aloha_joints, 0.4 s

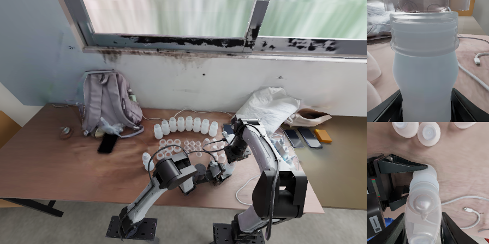R joints 3 92 80 -79 0 -17, 276 -217 146, -3 0 -100, 34 -94 -1, 39. L joints -53 137 49 83 17 1, 274 -210 35, 34 -94 -9, -94 -34 0, 50. Camera -87 -3 799, 67 4 -74, 6 -100 0
[-0.919, 2.389, 0.854, 1.441, 0.301, 0.024, 0.51, 0.044, 1.612, 1.402, -1.387, -0.002, -0.298, 0.40]

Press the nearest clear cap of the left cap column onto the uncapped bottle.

[-0.919, 2.389, 0.854, 1.441, 0.301, 0.024, 0.08, 0.046, 1.611, 1.387, -1.371, 0.000, -0.300, 0.35]
